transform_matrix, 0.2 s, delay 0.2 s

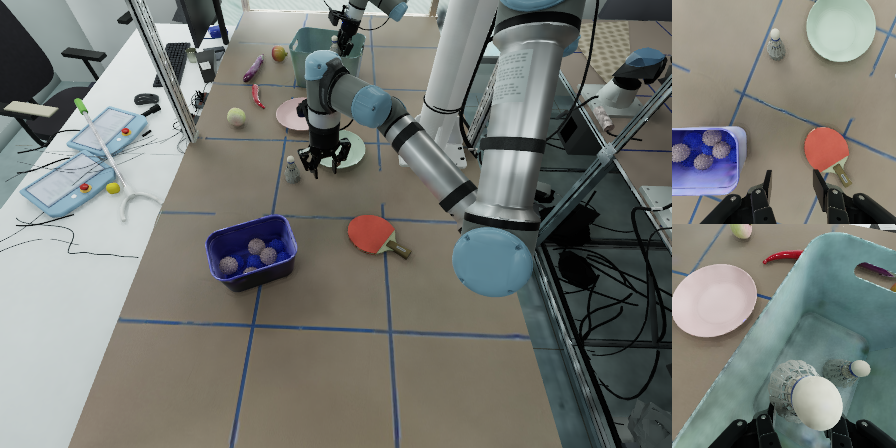R 380 -414 149, 31 9 -95, 31 -95 1, 51. L 407 457 297, 0 0 -100, -93 -38 0, 52. Camera 369 1119 988, 0 -58 -82, -100 -2 1
right matrix: 0.901 0.306 0.309 0.380 0.293 -0.952 0.089 -0.414 0.321 0.010 -0.947 0.149; gripper: 0.051
left matrix: 0.378 -0.926 0.000 0.407 -0.926 -0.378 0.005 0.457 -0.004 -0.002 -1.000 0.297; gripper: 0.052

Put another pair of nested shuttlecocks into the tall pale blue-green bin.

right matrix: 0.921 0.327 0.211 0.385 0.319 -0.945 0.071 -0.434 0.222 0.002 -0.975 0.072; gripper: 0.012
left matrix: 0.379 -0.926 0.000 0.407 -0.925 -0.379 0.005 0.457 -0.005 -0.002 -1.000 0.297
